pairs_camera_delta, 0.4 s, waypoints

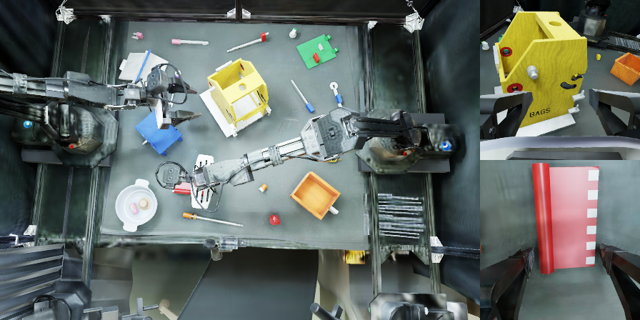R -123 82 1053, -27 20 94, 10 -97 24, 62. L -120 -155 925, 92 -2 40, 16 93 -32, 63. Camera 1064, 1 -19 -98

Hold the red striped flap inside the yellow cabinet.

R: position x=+2 y=-3 z=+4 rotation rx=+1.0 ry=+0.3 rz=-0.3 grip=+1 | L: position x=+1 y=+0 z=-1 rotation rx=+0.1 ry=+0.2 rz=+0.0
